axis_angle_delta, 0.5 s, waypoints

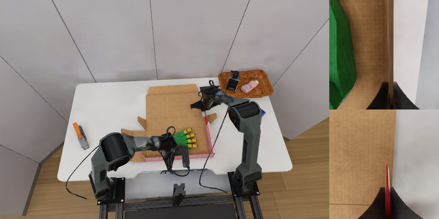R 405 -199 35, 15 0 -99, 8 -100 1, 2. L 129 16 48, 0 1 -100, -100 -2 0, 2. Camera -147 23 1051, 48 0 -88, -4 -100 -2

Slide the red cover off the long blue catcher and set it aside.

right position: -0.5 0.2 0.1; rotation: 0.99 0.05 -0.14 2.3; gripper: 0.0
left position: 0.0 0.0 -0.7; rotation: 0.38 0.02 0.93 1.0; gripper: 0.0
